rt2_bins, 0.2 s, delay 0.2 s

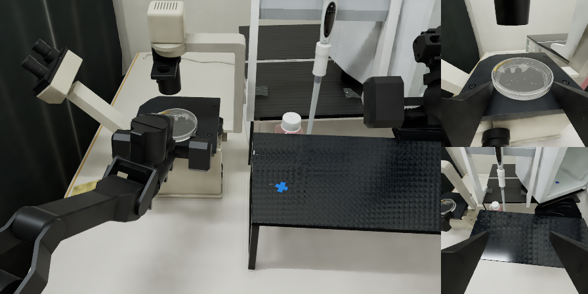R 355 -286 396, 75 0 -66, 0 -100 1, 86. L 545 80 177, 94 -16 -29, -17 -99 -1, 80. Camera -113 -5 769, 72 -2 -69, -2 -100 0

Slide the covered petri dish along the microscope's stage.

0 128 128 128 128 128 128 0 123 129 128 128 128 128 30
